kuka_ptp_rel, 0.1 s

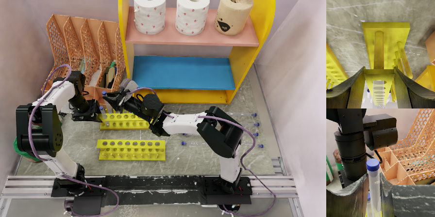R joints 57 111 64 58 -7 2, 289 184 251, 42 88 20, 90 -43 0, 13. L joints 0 96 66 -60 8 -90, 289 251 79, -1 -13 -99, 100 2 -1, 37. Camera -187 2 942, 52 -4 -85, -2 -100 4

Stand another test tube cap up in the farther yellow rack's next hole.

R: PTP_REL {A1 0.02, A2 0.48, A3 -0.65, A4 1.17, A5 0.02, A6 0.00}
R: GRIP(0.0)
L: GRIP(17.7)
